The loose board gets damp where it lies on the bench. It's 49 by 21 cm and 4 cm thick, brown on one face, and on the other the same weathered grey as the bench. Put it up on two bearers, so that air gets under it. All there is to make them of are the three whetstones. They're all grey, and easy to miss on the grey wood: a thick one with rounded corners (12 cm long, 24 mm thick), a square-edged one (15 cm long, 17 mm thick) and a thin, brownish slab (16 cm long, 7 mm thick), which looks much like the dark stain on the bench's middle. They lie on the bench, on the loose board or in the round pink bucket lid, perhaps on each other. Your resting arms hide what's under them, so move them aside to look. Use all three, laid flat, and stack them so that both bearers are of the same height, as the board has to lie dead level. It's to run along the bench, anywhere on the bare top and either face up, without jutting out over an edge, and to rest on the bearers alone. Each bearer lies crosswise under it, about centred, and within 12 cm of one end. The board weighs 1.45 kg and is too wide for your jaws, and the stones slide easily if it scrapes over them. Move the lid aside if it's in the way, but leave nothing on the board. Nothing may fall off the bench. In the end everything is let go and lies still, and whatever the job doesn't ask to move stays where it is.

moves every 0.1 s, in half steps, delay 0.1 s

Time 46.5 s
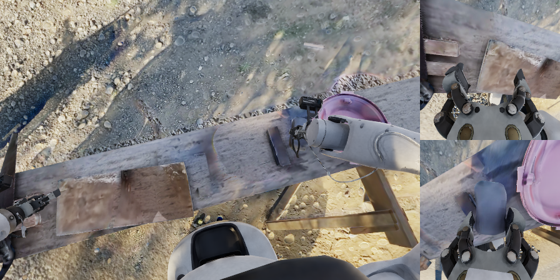C574 R582707316505594534599500485070e621593258 L361700258500591541590482540102e388576198

R437504480500492500490
R420504473498488501490
R447504480498492501490
R447504482500492502490
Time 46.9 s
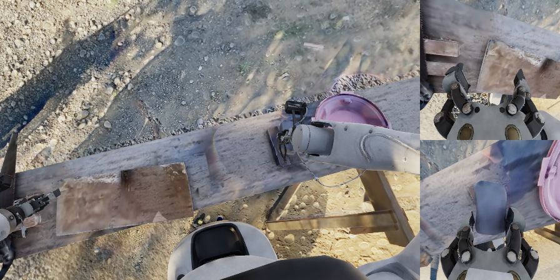C574 R571708313503594534600501491070e616593262 L361700258500591541590482540102e388576198

R438504478500492500490e457492530
R421504471498490501490e445488538
R447502482498490500490
R449502483500492500490
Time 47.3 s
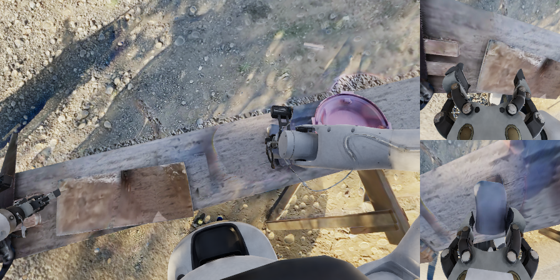C574 R559708309501594534600501496070e609592267 L361700258500591541590482540102e388576198

R437504480500492500490
R421504471498488501490e440498532
R445504480500492500490e448488524
R447502482500492498490
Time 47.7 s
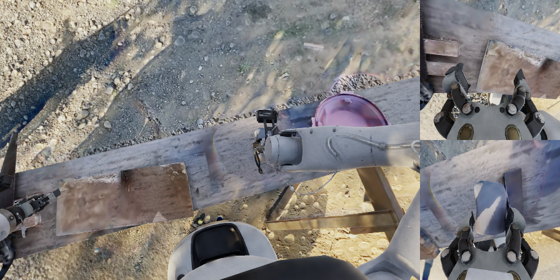C574 R548708306499594534600501500070e601592271 L361700258500591541590482540102e388576198

R439502478500492500490
R422502474500488502490
R447504480498492500490e444490517
R447504480498492500490e436486517
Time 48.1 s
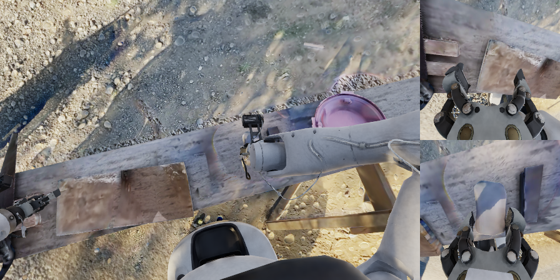C574 R536709301497594533600501506070e592592275 L361700258500591541590482540102e388576198

R442500485502490499490
R425500479502490500490
R447504482500494500490e444494508
R445504482498492500490e436490506
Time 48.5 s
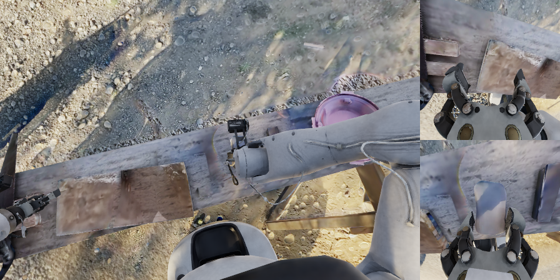C574 R525709298495594534599501511070e581591277 L361700258500591541590482540102e388576198

R440502485500490498490
R425500479502490500490
R447504480500494502490
R447504480498494501490e441492497
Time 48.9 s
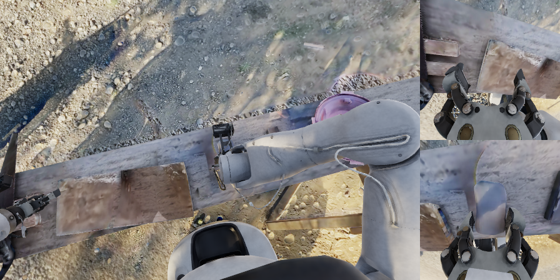C574 R514709295494594534599501516070e570591278 L361700258500591541590482540102e388576198

R439504480498492500490e427490494
R425500479502488499490
R446500484502492500490
R455524482500494502490
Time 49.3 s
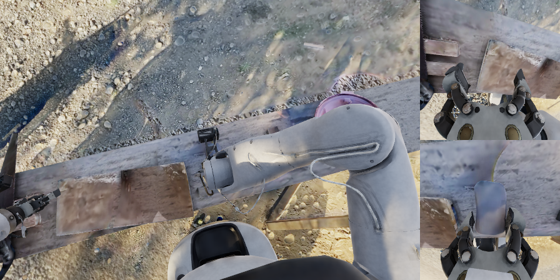C574 R502709291492594534598501522070e558592277 L361700258500591541590482540102e388576198

R454546484498494500490e438528490
R450552479498494500490e431532487
R470552486
R491554494
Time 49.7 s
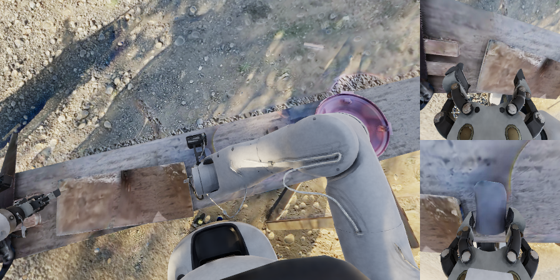C574 R494718289491594533597501525070e550597276 L361700258500591541590482540102e388576198

R502544499
R501530496
R499516498500500500517
R499508498500500500517
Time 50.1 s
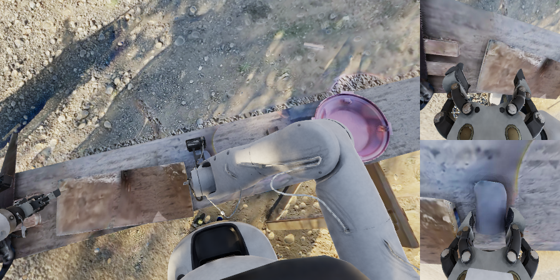C574 R495724289491594533597500525070e548602276 L361700258500591541590482540102e388576198

R498502500500500500515
R499502496
R499504496
R499504496
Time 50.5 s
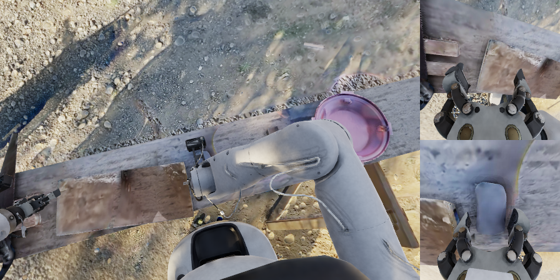C574 R494724289491594533597500525085e548600275 L361700258500591541590482540102e388576198

R501504496
R501478494
R501452494
R493420496
R489402495e507416487
R465422485500498506507e492434483
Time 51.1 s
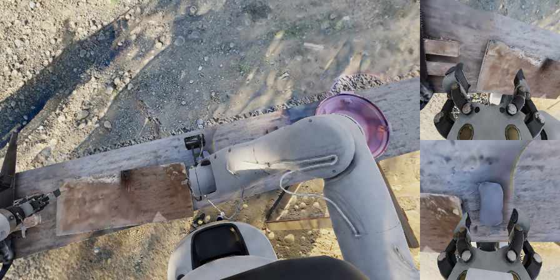C574 R494711288492594532597500524085e549593275 L361700258500591541590482540102e388576198

R444450475501494511507
R442472467499492510505
R442478467498494510508
R446484468498496508507
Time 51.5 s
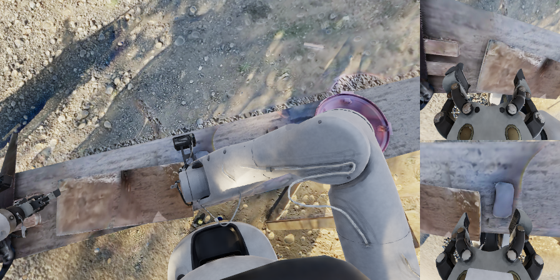C574 R483702284484593533596507528094e546586272 L361700258500591541590482540102e388576198

R451488473498496508505e474498489
R460494477499496506500
R475496485
R479496486
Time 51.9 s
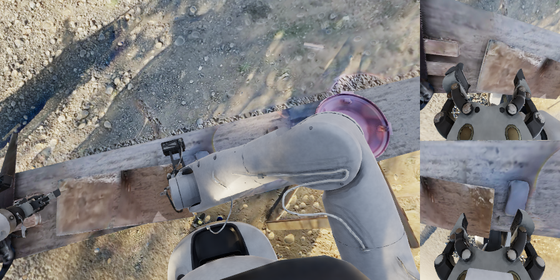C574 R475700280479592532595511530099e543586271 L361700258500591541590482540102e388576198

R481498487500498502500
R481498487
R485500488499498504500
R486500488
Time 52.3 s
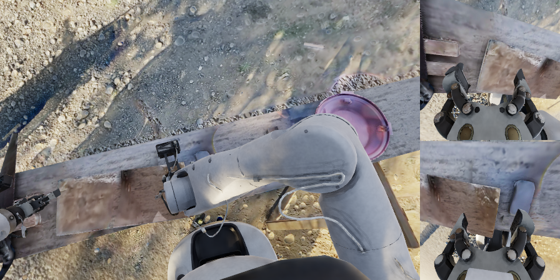C574 R472699279477592533594512532099e541586270 L361700258500591541590482540102e388576198

R488502489
R486500488
R488500489498500501500
R494502490
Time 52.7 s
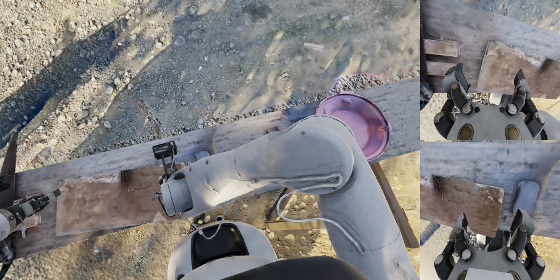C574 R469698278476591533594513532099e540586270 L361700258500591541590482540102e388576198

R498504493
R500504494
R500504494
R499504496
R499504496
R499504496
R501504494
R501504494
R501502496
R501502496
R501504496
R501502496
R505512481490494499500 L505514505496500493500
R508522467482490499500 L508528510489502487500
R518532455473488499500 L508542517484506481500
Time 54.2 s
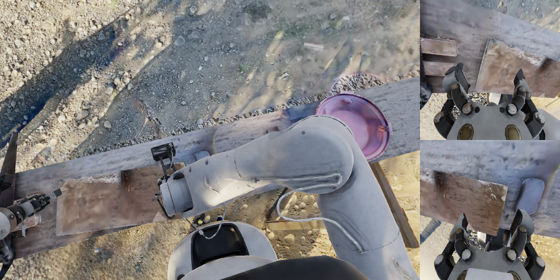C574 R469700274475593525592516535099e541587270 L362703259505592538589479541102e388580201

R520538445469484500500 L512552519479508476500
R523540442467482500500 L508550517482506481500
R526542440467482500500e524536519 L505544514487504486500
R521540452469486500500e521538516 L504538507492502492500
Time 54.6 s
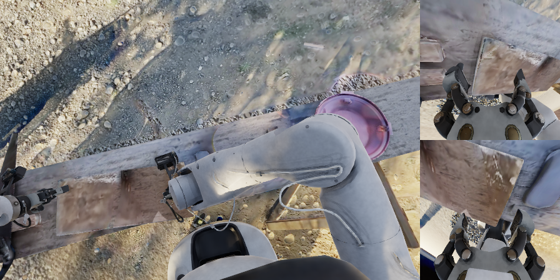C574 R472707262472596501587525543099e544591273 L364711262520594526587471540102e388590209

R517538457471488499500 L503536505
R511536474484492500500 L506536501
R506534485492498500500 L506534501
R502536490 L506534501
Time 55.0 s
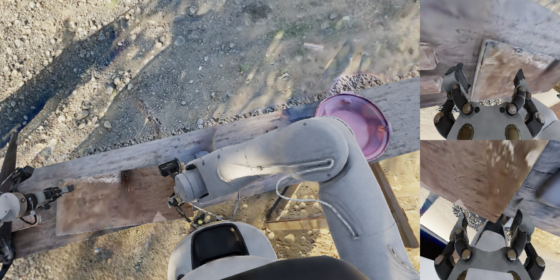C574 R474714256472595486584531544099e545597274 L364718262521595525587471540102e389598213

R500538494 L506534501
R499540496 L504520501
R499538496 L503508503
R499526496 L501500504
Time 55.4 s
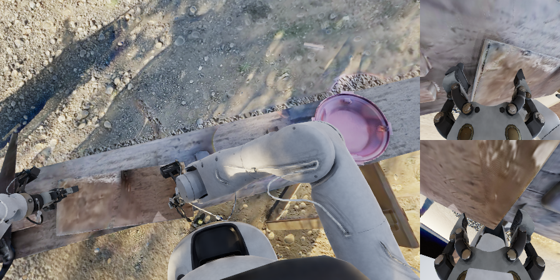C574 R474721256472595486584531544099e544602274 L365722262521595524587471540102e390601214

R497512495e503522503 L505500503
R492506498e504518501 L510502502
R489502495 L514502503
R488500497 L514500503
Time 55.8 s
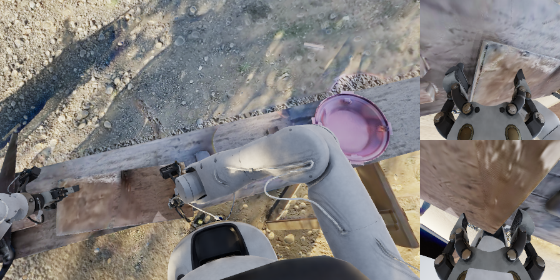C574 R473723256472595486584531544099e543605274 L366723263521595525587470540102e390601214

R487498493 L514500503
R485496494499500504500 L512500503500502498500
R483494494 L514500502
R479492493499500506500 L516500502
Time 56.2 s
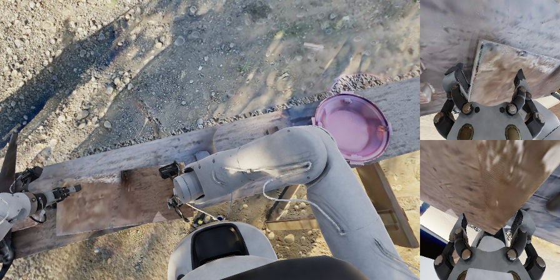C574 R472723256473595486585530544101e543605274 L367723263521595525587470540103e390600215

R477490492498500508500e507512504 L520502503501502494500
R473488491498500508500e507512504 L524502504501502494500e507500512
R473488491498500508500 L521502505501502494500e507500514
R475488492498498508500 L522502503
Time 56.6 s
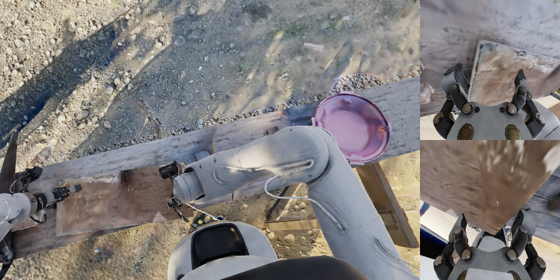C574 R472723256473595486585530543103e544606274 L367723263521594526587470540105e390600215

R475488492498498508500 L522502503500502494500
R475488492498500508500 L522502503
R475488492500500508500 L522502503
R475488492500500508500 L522502503
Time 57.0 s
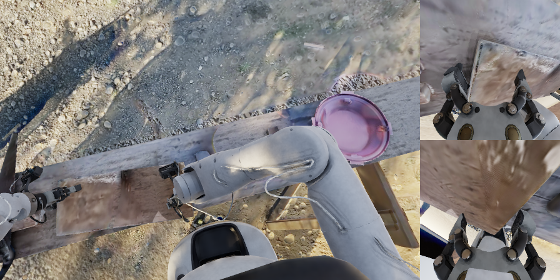C574 R472723256473595486585530544103e544606274 L367723263521594525586470540105e391600216

R475488492498498508500 L522502503
R475488492498498508500 L522502503
R475488492498500508500 L522502503
R475488492498500508500 L522502503
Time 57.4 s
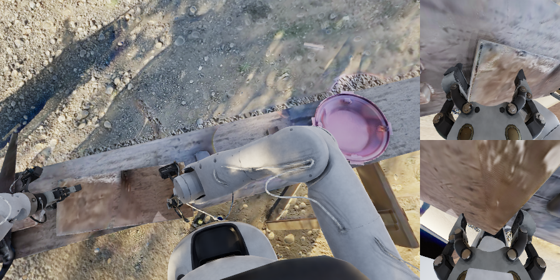C574 R472723256473595486585530544103e544606274 L367723263521594525586470540105e391600216

R475488492498500508500 L522502503
R475488492499498506500 L522502503
R475488492499498506500 L522502503
R475488492498498508500 L522502503
R475488492500500508500 L522502503
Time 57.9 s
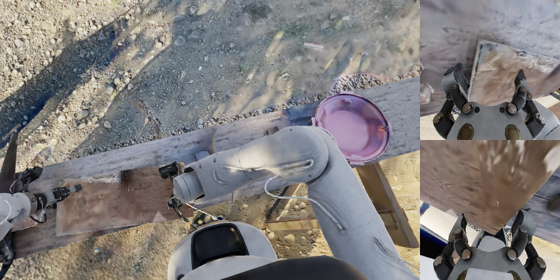C574 R472723256473595486585530544103e544606274 L367723263521594525586470540105e391600216

R475488492500500508500 L522502503
R475488492498500508514 L522502503
R475488492498498508500 L522502503
R479488493499498506495 L522502503
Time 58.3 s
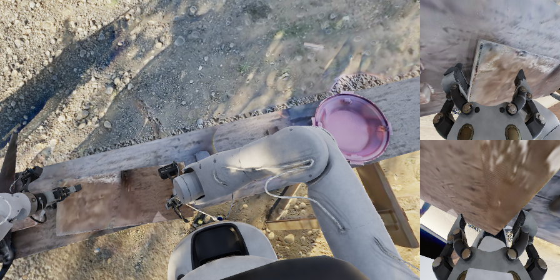C574 R471722255471595485584532544116e544606274 L367723263521594525586470540105e391600216

R486492497499500504487 L521502505
R484492496499500504489 L521502505
R481492493499500506494 L522502503
R479492493499498506495 L522500503
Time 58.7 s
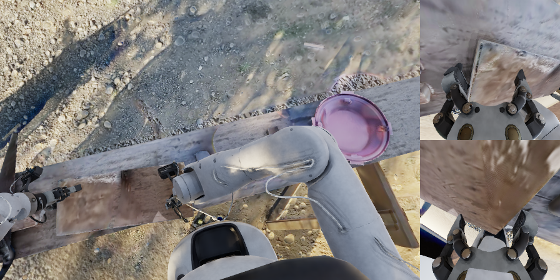C574 R471722256473595486585531544109e544606274 L367723263521594525586470540105e391600216

R479492493499498506495 L521500505
R479492493500500506505 L522502503
R479492493500500506500 L522502503
R479492493499498506500 L521502505
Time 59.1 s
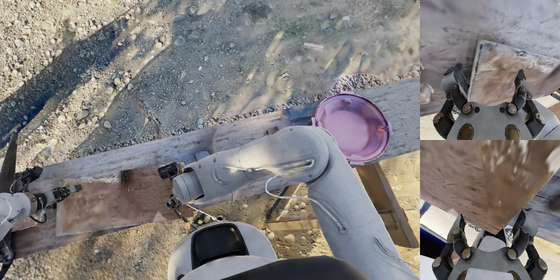C574 R471722256473595486585531543108e544606274 L367723263521594525586470540105e391600216

R479492493499498506500 L521500505
R479492493498498508500 L521500505
R479492493500498508500 L521502505
R479492493500498508500 L522502503
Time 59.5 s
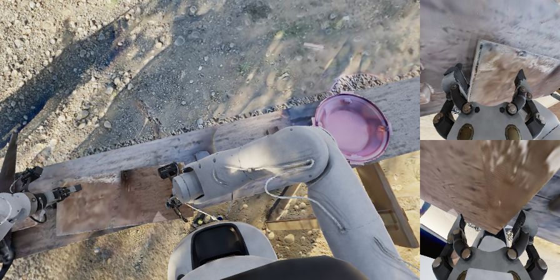C574 R472722256473595486585531544108e544606274 L367723263521594525586470540105e391600216

R479492493500500506500 L521500505
R479492493499500506500 L521500505
R479492493499498506500 L521502505
R479492493499498506500 L522502503
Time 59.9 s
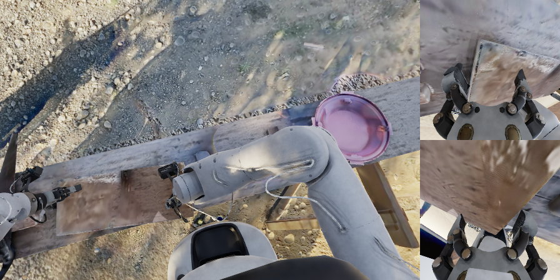C574 R472722256473595486585531543108e544606274 L367723263521594525586470540105e391600216

R479492493500498506500 L521500505
R479492493500498506500 L521500505
R473488491500498508500 L528502505501504494500
R468484490499498510500 L535502507502504492500
R461480490499498512500 L541500508502504490500
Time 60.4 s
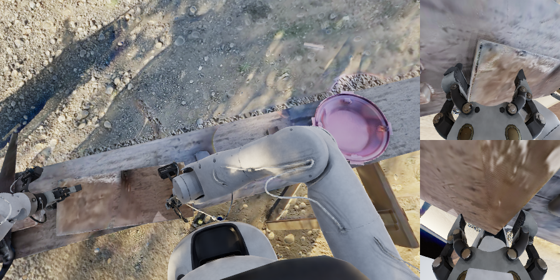C574 R472722256473595486585531544108e544606274 L367723263521594525587470540105e391600216

R455474489498498514500 L547498510503504488500
R455456489498498514500 L545480509501504488506
R455438489498498514500 L543462511501504490500
R455422491498498514500 L541446517504504491500
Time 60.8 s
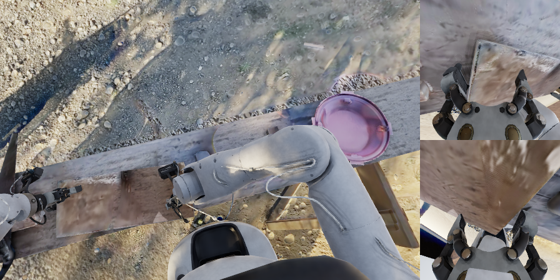C574 R472719255473595486585531544108e545604275 L368720262522595524586470540107e390597214

R457418491498498514500 L543440519504504491500
R470424495498498514500e527468507 L557446521505502489500
R483430502498498514500e537470509 L568450526505502489500
R506448510498496514500 L591468531503504488500
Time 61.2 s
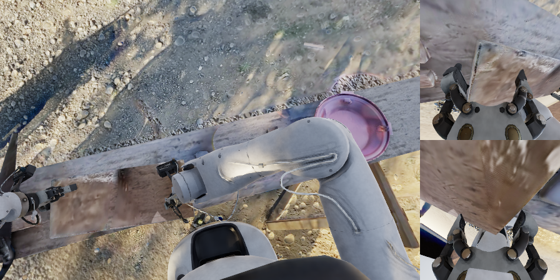C574 R474710256473595486585531543109e550598276 L371711263521595525586470541107e390588212

R520462518498496514500 L604482537504504491500
R529474522499496512500 L616490538504504491500
R533478523499496512500 L621490535503502488500
R505478512499496512500 L592490528503504488500e505490503
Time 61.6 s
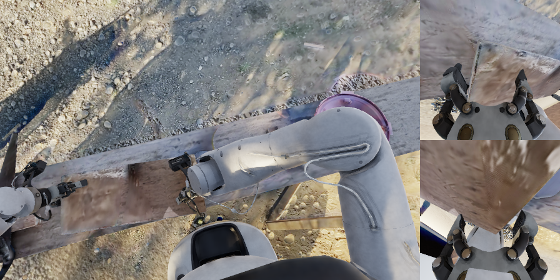C574 R486708261472595485584532545109e560594278 L382710266520595525586471543107e392583213

R507480512499496512500 L593488532505504489500e503492503
R517480515499494512500 L602488536505502489500
R535482523499496510500 L622488541505504487500
R535480523499496510500 L622486541505504487500
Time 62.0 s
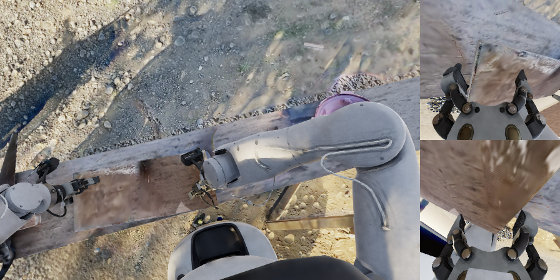C574 R497708266473595484583531546109e567591278 L393710270520595525585471543107e393582215

R506480510499496512500 L593486530503504488500
R506482510499496512500e538496497 L593486530503504488500
R517480513499494512500e547494495 L603486534505502489500
R508482510499496510500 L595486531505504487500
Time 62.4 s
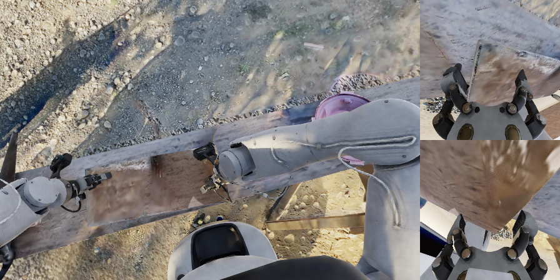C574 R507709270473595484583531547109e575589278 L403710273520595526584470545107e396580218

R508482510499496512500 L596486527503506488500
R518480511498494514500 L604486529502504490500
R536484520499496510500 L625484536505504489500e512502518
R536482522499496510500 L625486536505504487500e510506517
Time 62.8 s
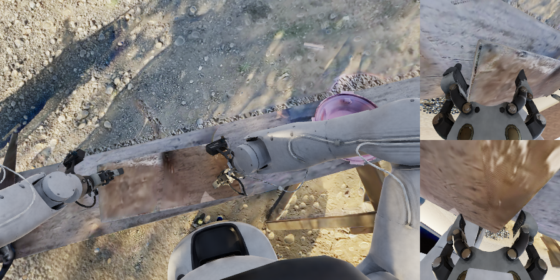C574 R517709275473595484582532548109e583588276 L413710276518595526584471545107e398580221

R508482510499496510500 L594486526503504486500
R508482508499496510500 L595484524503504488500
R517482513499494512500 L605484527503502488500
R508484508499496510500 L597484525503506486500
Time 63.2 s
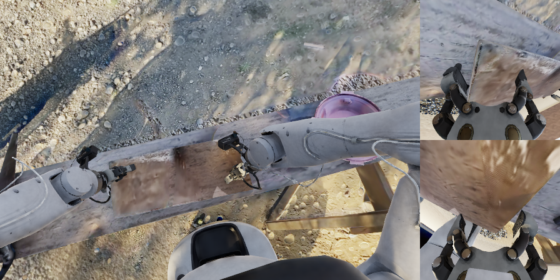C574 R528709279473595484581531549109e590586274 L423710280519595526583471547107e400581224

R507484512499496510500 L597484525503506488500
R519484515499494512500 L606484529503504488500
R537486524499494510500 L627482535505504487500
R535486523499494510500 L626482532505504489500
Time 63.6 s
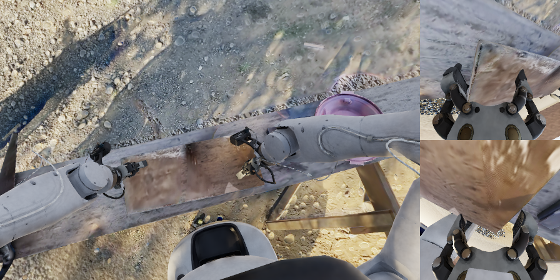C574 R538709283473595483581531550109e596585272 L434710283519595526583470547107e404582228

R533484523499496510500 L625482530503504488500
R533486525499496510500e542504482 L624482532503504488500e526516527
R533486525499496510500e540506481 L624482532503504486500e526518527
R533486525499496512500 L624480534505504487500
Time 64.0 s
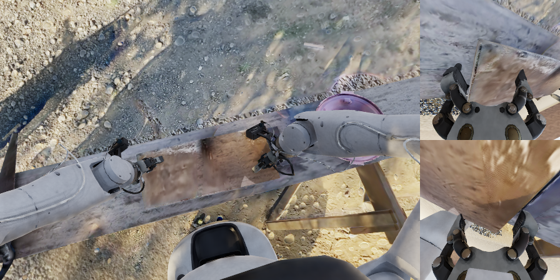C574 R552710289474595483580531551109e603585269 L448710287519595526582471549107e409584234

R531486522499496512500 L624478534505504489500
R533488523499496510500 L624478534505504489500
R533492523499496510500 L624482534505502487500
R531496522499494510500 L624486532505502487500
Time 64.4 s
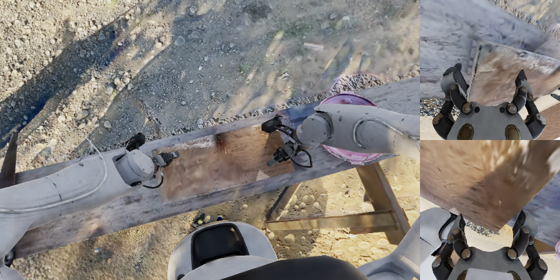C574 R566710295474595482579531552109e608587266 L462711291518595527582471550107e415587239

R505494512499496510500 L595484522503504488500
R504496509499496510500 L595484522503504488500
R515498514499494512500 L604486529503502488500
R506498510498496510500 L597482523505504487500e548500523
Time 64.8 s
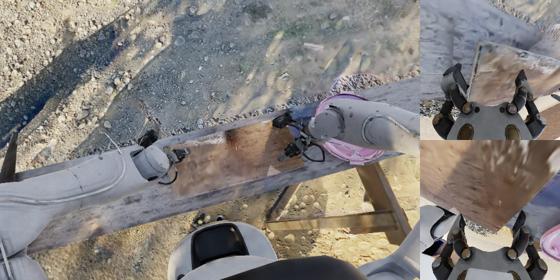C574 R576711299474595483578531554109e611588265 L472712294517595526581471551107e421590243

R497500505498496510500 L590484521505504487500e546496520
R494500507499494512500 L585486522505504489500
R491502504499496512500 L576490519505504489500
R478502498498498510500 L557490510505504489500
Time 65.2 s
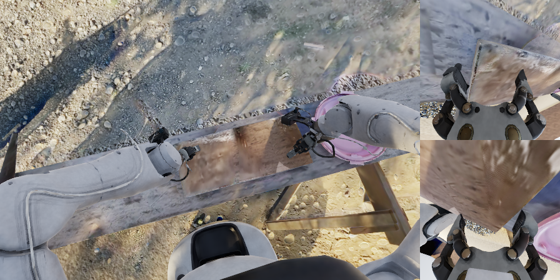C574 R583713302475595483578531554109e612591265 L479713296518595527581471550107e428591246

R467502494498498510500 L545490509503502488500
R464502497499498510500 L543490511505502489500e525492508
R463500499499498510500 L541492510504502491500e529490507
R463500499499498510500 L535492507504504493500
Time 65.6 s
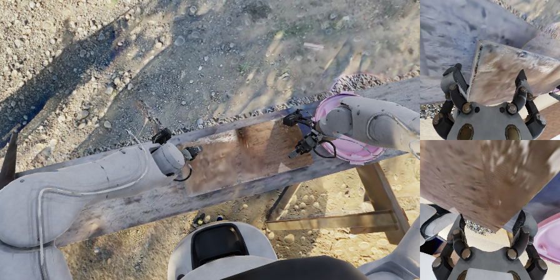C574 R584715301475595482579531554108e611592266 L480715296518595527581470550107e430592247

R469500500500498508500 L529494507504504493500
R473502499500498506500 L523496508501502494500
R479502501 L516498504501502496500e519492505
R485504500501500504500 L509498504502500499500e521490505
